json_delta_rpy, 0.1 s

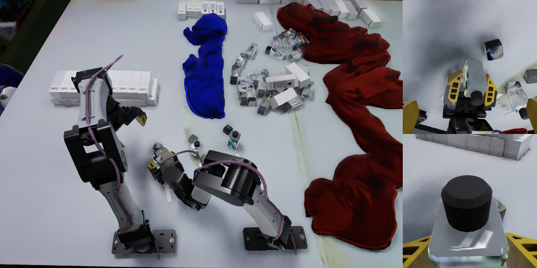R 283 178 35, 79 54 -29, 57 -82 2, 54. L 327 259 152, -12 -29 -95, 79 -61 9, 93. Camera -109 31 867, 52 -1 -86, -2 -100 0

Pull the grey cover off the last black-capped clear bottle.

{"right": {"position": {"x": -9.2, "y": -9.3, "z": 6.5}, "rotation": {"roll": -0.3, "pitch": 0.2, "yaw": 0.0}}, "left": {"grip": 1.00}}
